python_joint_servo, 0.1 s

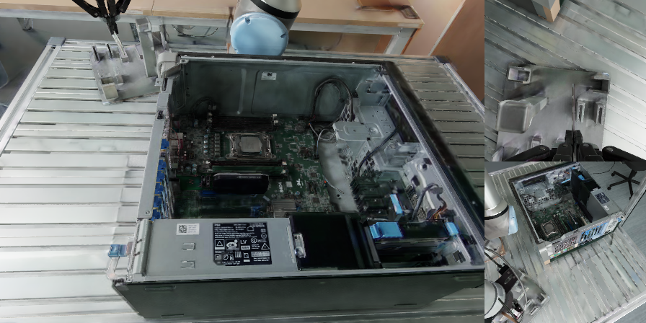R joints -8 -106 134 -117 -89 56, 88 -342 131, 0 0 -100, 46 -89 0, 1. Camera 753 -122 494, -62 10 -78, 6 99 8
arm.servo_j([-0.139, -1.858, 2.331, -2.047, -1.557, 0.977])
arm.gripper.move(0.001)

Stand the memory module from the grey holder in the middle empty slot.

arm.servo_j([-0.119, -1.889, 2.323, -2.007, -1.557, 0.970])
arm.gripper.move(0.000)
